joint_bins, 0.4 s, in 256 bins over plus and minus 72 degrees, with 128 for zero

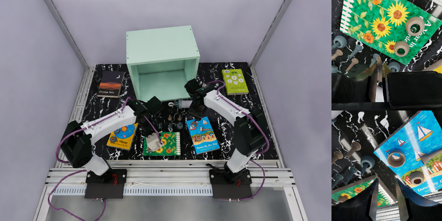R joints 29 98 75 -57 8 56, 286 -136 104, 22 -2 -97, -47 -88 -9, 27. L joints -47 89 68 -62 20 108, 197 63 118, -16 -32 -93, -43 88 -23, 9. Camera -170 -14 957, 51 3 -86, 1 -100 -2

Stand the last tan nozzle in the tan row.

116 122 122 123 123 144 78 147 131 126 135 149 121 6
